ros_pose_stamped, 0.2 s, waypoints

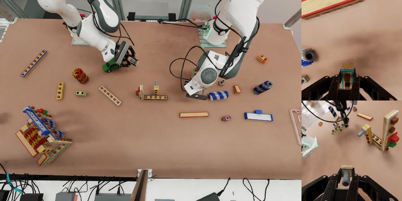R 322 -81 162, 1 66 -75, 80 -46 -39, 31. L 440 308 55, -27 10 -96, -20 -98 -4, 32. Camera 839 24 935, -32 0 -95, -1 100 0
right_pose: {position: {x: 0.3224, y: -0.0808, z: 0.1622}, orientation: {x: -0.839, y: -0.414, z: -0.161, w: 0.313}}
right_gripper: {position: 0.0311}
left_pose: {position: {x: 0.4402, y: 0.3083, z: 0.0552}, orientation: {x: -0.985, y: 0.098, z: 0.138, w: 0.035}}
left_gripper: {position: 0.0322}

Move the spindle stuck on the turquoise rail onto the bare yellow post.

right_pose: {position: {x: 0.3279, y: -0.1167, z: 0.1714}, orientation: {x: -0.858, y: -0.381, z: -0.133, w: 0.318}}
right_gripper: {position: 0.0004}
left_pose: {position: {x: 0.4401, y: 0.3084, z: 0.0550}, orientation: {x: -0.985, y: 0.097, z: 0.138, w: 0.035}}
left_gripper: {position: 0.0000}
